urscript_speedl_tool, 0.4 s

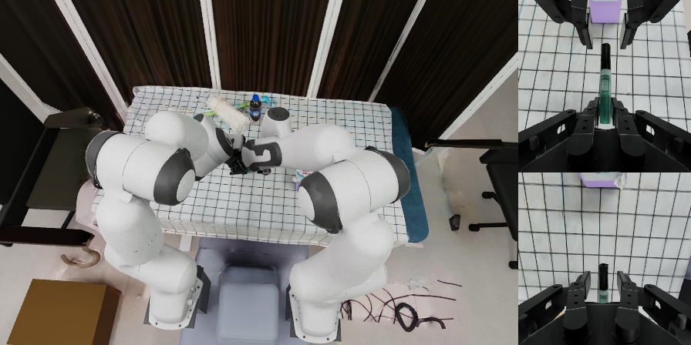R 47 1050 617, -8 100 0, -4 0 -100, 36. L -42 1073 622, 45 89 -2, -5 0 -100, 15. Camera 1179, 2 87 49, 100 -2 0

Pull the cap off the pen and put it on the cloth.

speedl(in_tool([-0.015, -0.004, 0.040, 0.00, 0.00, 0.00]), a=5) # right
rq_move(147) # right
speedl(in_tool([0.000, 0.000, 0.000, 0.00, 0.00, 0.00]), a=5) # left
rq_move(254) # left
